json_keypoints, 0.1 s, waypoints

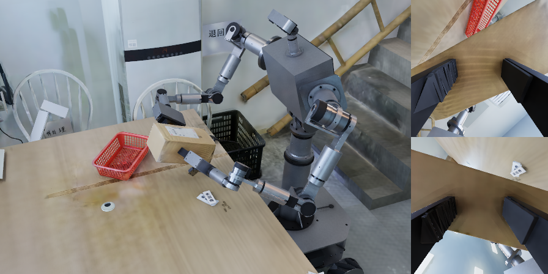R 472 -43 200, 8 99 -15, -79 -3 -61, 67. L 467 122 202, 24 -96 -17, 67 3 74, 65. Camera 883 1474 1259, -28 -78 -56, -94 34 0
{"right": {"points": [462.0, -161.7, 218.5, 506.3, -42.2, 227.1, 437.3, -44.7, 173.6]}, "left": {"points": [438.5, 236.5, 222.6, 495.4, 123.2, 233.9, 438.1, 120.3, 170.6]}}

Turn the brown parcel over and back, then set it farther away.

{"right": {"points": [492.1, -129.4, 220.0, 544.6, -13.4, 210.3, 465.3, -13.5, 173.5]}, "left": {"points": [477.7, 260.0, 235.5, 541.7, 151.1, 219.0, 472.0, 151.0, 169.7]}}
